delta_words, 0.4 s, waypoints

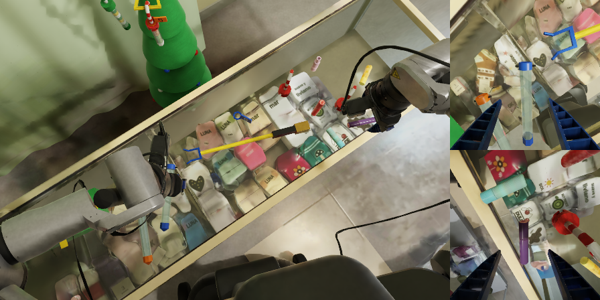R 406 857 323, 0 100 0, -22 0 97, 69. L -160 843 133, 1 98 18, 100 1 -6, 69. Camera 910, 0 97 25, 100 0 0

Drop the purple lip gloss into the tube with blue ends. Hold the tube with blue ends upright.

R down 7 near 1 tipaway 0 close 27 L down 9 tipaway 0 close 22
